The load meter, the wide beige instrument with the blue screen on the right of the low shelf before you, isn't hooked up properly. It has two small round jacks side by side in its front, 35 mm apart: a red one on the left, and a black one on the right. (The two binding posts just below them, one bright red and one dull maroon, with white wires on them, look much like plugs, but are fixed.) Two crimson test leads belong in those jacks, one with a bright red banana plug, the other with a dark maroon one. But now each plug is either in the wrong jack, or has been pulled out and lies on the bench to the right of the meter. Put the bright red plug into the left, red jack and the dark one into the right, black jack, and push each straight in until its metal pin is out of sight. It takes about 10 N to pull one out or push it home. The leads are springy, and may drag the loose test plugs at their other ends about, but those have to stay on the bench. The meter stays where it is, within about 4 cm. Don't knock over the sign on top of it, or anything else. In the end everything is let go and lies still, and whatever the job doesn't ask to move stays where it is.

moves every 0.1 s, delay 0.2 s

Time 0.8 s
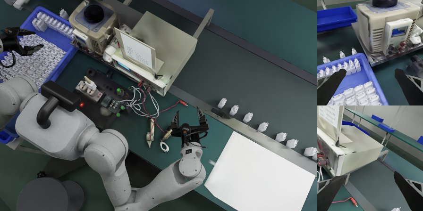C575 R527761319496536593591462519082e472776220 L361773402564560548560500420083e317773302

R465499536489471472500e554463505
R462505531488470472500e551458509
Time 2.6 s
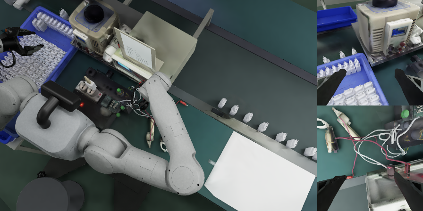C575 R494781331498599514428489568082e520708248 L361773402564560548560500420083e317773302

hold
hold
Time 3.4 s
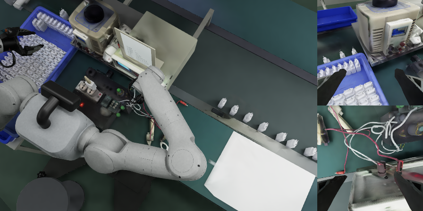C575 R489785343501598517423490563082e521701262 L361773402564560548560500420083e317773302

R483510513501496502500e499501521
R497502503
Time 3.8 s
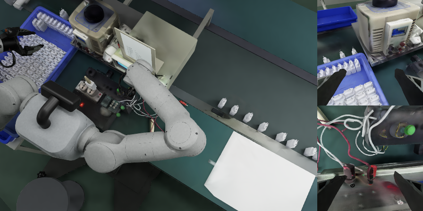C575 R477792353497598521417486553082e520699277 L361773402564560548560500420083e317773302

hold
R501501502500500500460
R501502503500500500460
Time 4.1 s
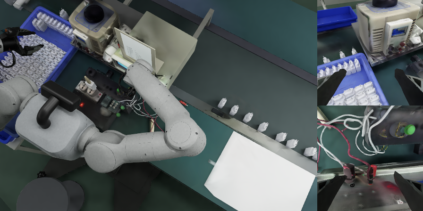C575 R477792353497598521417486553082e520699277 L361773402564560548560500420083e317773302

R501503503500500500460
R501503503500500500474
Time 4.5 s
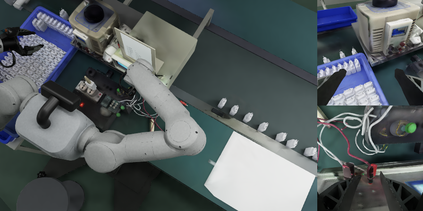C575 R478793354497598521417486554032e520699278 L361773402564560548560500420083e317773302

R501504502
R501504502
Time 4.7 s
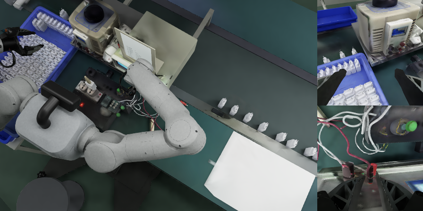C575 R478793354497598521417486554024e520699279 L361773402564560548560500420083e317773302

R500504501
R500504501
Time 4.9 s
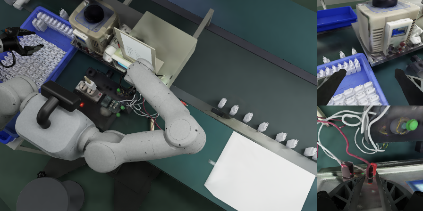C575 R478794355497598521417486554024e520699279 L361773402564560548560500420083e317773302

R500504501
R501504501
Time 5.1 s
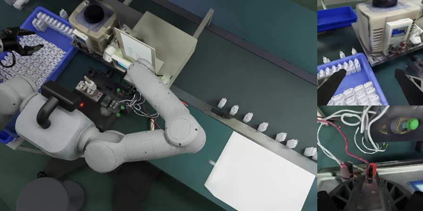C575 R478794355497598521417486554024e520699280 L361773402564560548560500420083e317773302

R501505501
R500505501
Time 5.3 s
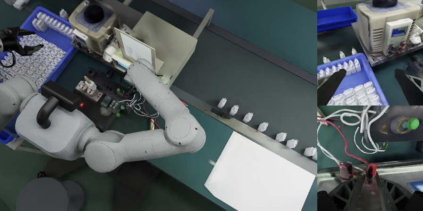C575 R478795355497598521417486554024e520699280 L361773402564560548560500420083e317773302

R500503500
R500503500
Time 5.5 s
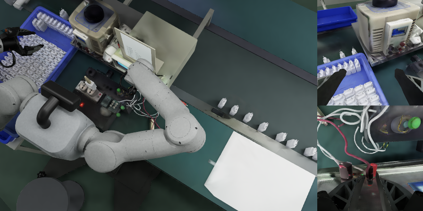C575 R478796355497598521417486554024e520700281 L361773402564560548560500420083e317773302

R501504500
R500505500
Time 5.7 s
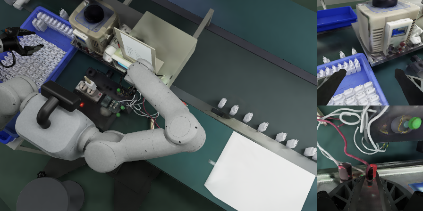C575 R478796355497598521417486554024e520700281 L361773402564560548560500420083e317773302

R500505501
R500504501
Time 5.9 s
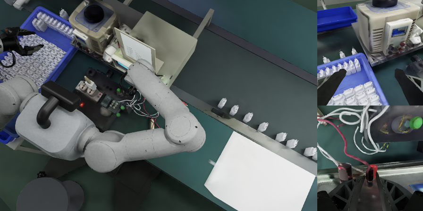C575 R478797355497598521417486554024e520700281 L361773402564560548560500420083e317773302

R501502500
hold
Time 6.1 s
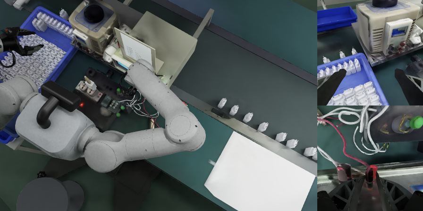C575 R478798356497598521417486554024e520700282 L361773402564560548560500420083e317773302

hold
hold
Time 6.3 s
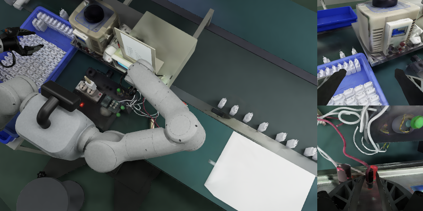C575 R478798356497598521417486554024e520700282 L361773402564560548560500420083e317773302

R501500500500500500476
R500500500500500500476
R500500500500500500490
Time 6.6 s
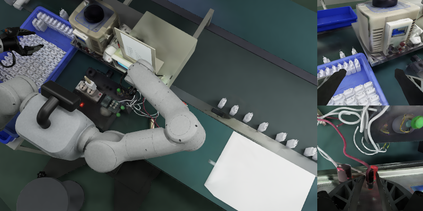C575 R478798356497598521417486554017e520700282 L361773402564560548560500420083e317773302

R500500500500500500490
R500500500500500500490
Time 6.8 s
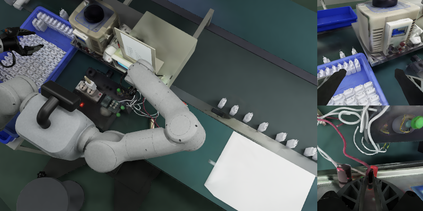C575 R478798356497598521417486554011e520700282 L361773402564560548560500420083e317773302

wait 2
R498500497
R496500494
R494500491
R493500488
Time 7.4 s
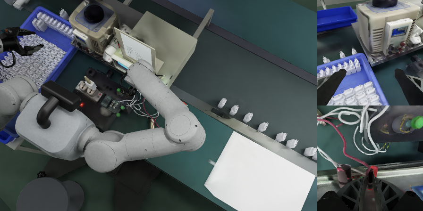C575 R478798355497598521417486554011e520700282 L361773402564560548560500420083e317773302

R492500487
R493500490
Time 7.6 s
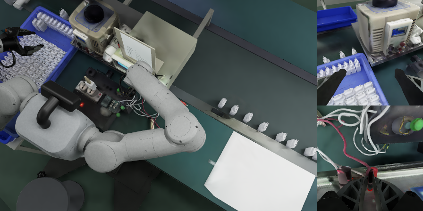C575 R477798354497598521417486554011e520700281 L361773402564560548560500420083e317773302

R496500490498500497490
R499499490496500494490
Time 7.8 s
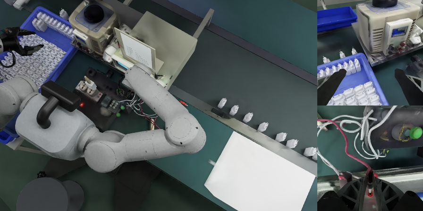C575 R476798352497598521417486554011e520700280 L361773402564560548560500420083e317773302

R499499494497499496490
R501498497497499495490
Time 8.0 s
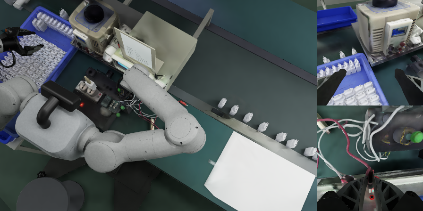C575 R476798350500598519417490555011e520700281 L361773402564560548560500420083e317773302

R504499496495499493490
R505498498496499492490
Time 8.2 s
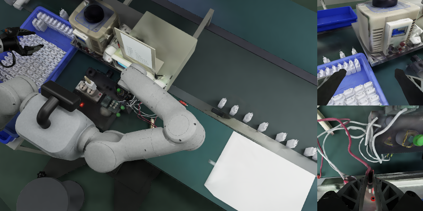C575 R476798349503599517417494555011e519698283 L361773402564560548560500420083e317773302

R504498499497500493490
R503498498496500494490
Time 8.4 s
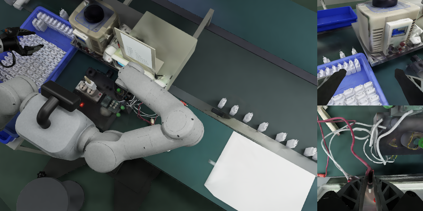C575 R477798348509599513416500555011e518696286 L361773402564560548560500420083e317773302

R503498498496499495490
R503498499497499495490
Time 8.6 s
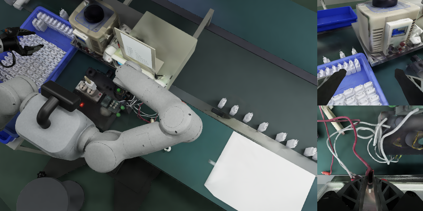C575 R478798347513599510416506555011e516695288 L361773402564560548560500420083e317773302

R503498499497500495490
R503498499497500495490
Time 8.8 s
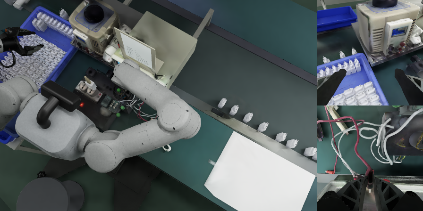C575 R479797347517598508417510554011e515694291 L361773402564560548560500420083e317773302

R502499499498500496490
R502499499498500496490
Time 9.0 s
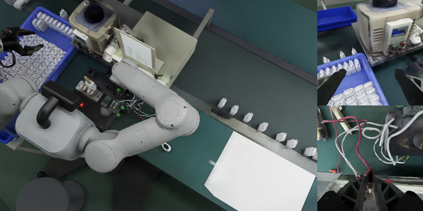C575 R479797346520598505417514554011e513693293 L361773402564560548560500420083e317773302

R503499498497500495490
R503499498497499495490
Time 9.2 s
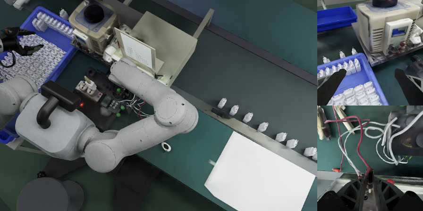C575 R480797346523597504418518554011e512692295 L361773402564560548560500420083e317773302

R502499498497499496490
R502499498496500496490e486489512
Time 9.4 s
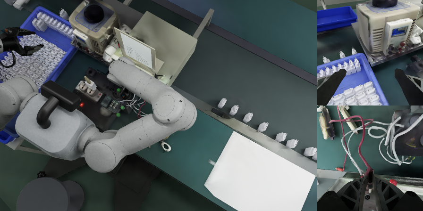C575 R481797345527596502418522553011e511692296 L361773402564560548560500420083e317773302

R502499498497500495490e484487513
R503498500499500496490
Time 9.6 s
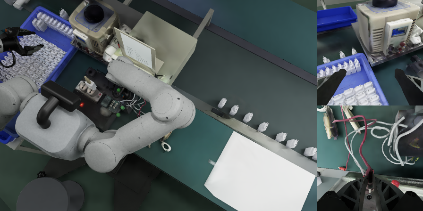C575 R481796345529596500419525553011e509690298 L361773402564560548560500420083e317773302

hold
hold
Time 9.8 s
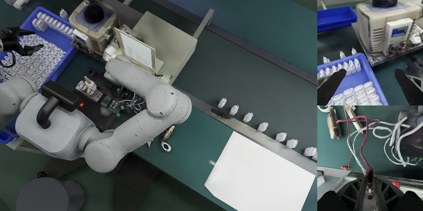C575 R482796345533595498420529552011e507688300 L361773402564560548560500420083e317773302

hold
hold
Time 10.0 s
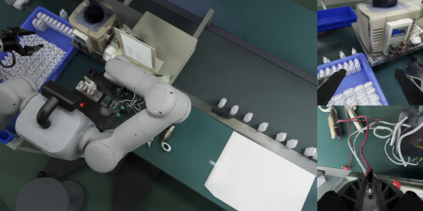C575 R482796345533594498420529552011e506688301 L361773402564560548560500420083e317773302

R501501501499499500490
R502502502
R503503504500498500490
R504503506
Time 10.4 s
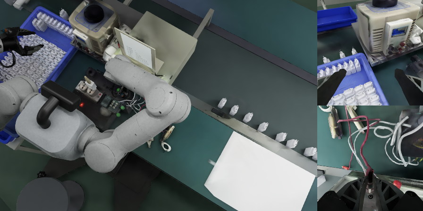C575 R482796345533594498420529552011e506688301 L361773402564560548560500420083e317773302

R504502506e495496503
R504501506e494495503
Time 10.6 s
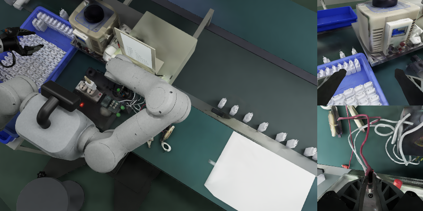C575 R483797346533594498419530551011e506688301 L361773402564560548560500420083e317773302

R505499507
R504499507
